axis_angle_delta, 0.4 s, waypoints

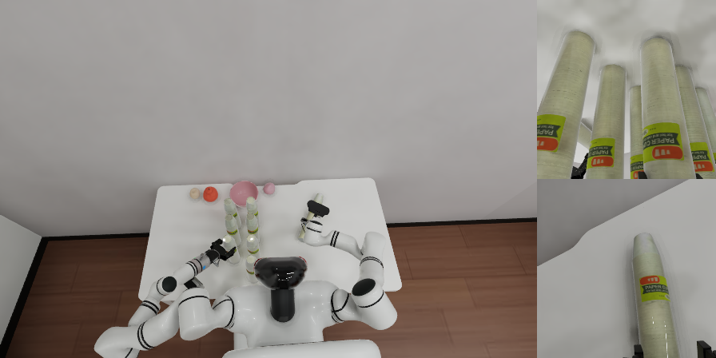R 426 -175 93, 47 -12 -88, -45 -89 -12, 59. L 294 201 210, 60 -56 -57, 69 72 1, 49. Camera -124 31 1406, 52 -1 -85, -5 -100 -2

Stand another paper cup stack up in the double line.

right position: 0.1 -0.2 -0.1; rotation: -0.87 -0.26 0.41 0.3; gripper: 6.0
left position: -0.3 -0.3 -0.4; rotation: -0.54 0.83 0.15 1.5; gripper: 4.2
